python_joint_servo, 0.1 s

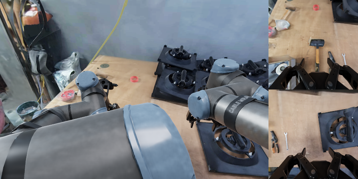R joints -58 -80 -121 -69 90 32, 403 -161 172, 0 0 -100, -1 -100 0, 87. L joints -57 -72 -141 -36 77 29, 428 296 145, 42 1 -91, 2 -100 0, 87. Camera -117 27 729, 78 18 -60, 22 -97 0
right.servo_j([-1.018, -1.390, -2.116, -1.211, 1.570, 0.551])
right.gripper.move(0.087)
left.servo_j([-0.998, -1.257, -2.465, -0.620, 1.350, 0.506])
left.gripper.move(0.087)

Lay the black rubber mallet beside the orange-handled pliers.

right.gripper.move(0.088)
left.servo_j([-0.995, -1.252, -2.463, -0.625, 1.348, 0.509])
